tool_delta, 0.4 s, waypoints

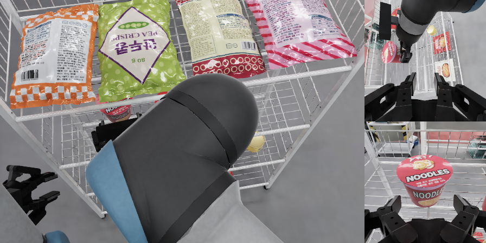R -158 817 415, -21 51 84, 97 -1 24, 85. L -272 707 207, 42 73 54, 7 57 -82, 30. Camera 594, 0 89 45, 100 0 0

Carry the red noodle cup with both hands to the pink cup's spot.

R495574419516501457482 L521488544500500500500
